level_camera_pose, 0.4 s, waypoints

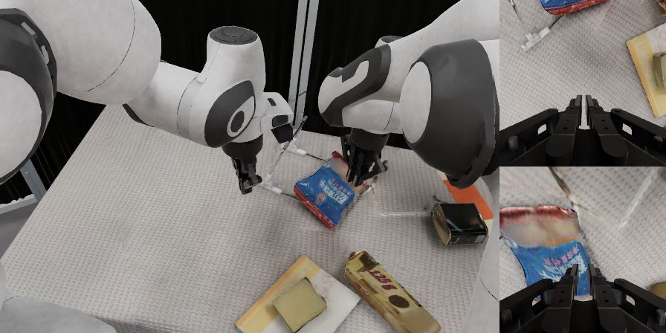R 237 731 664, -8 99 -7, 48 -2 -88, 13. L -9 650 571, 4 100 2, 36 0 -93, 6. Camera 819, 0 72 69, 100 0 0
R559683416492599493548498412013 L498662393504600502536500407006

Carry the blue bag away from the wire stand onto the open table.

R569687446483598490548500412013 L522682404505600503564500423006
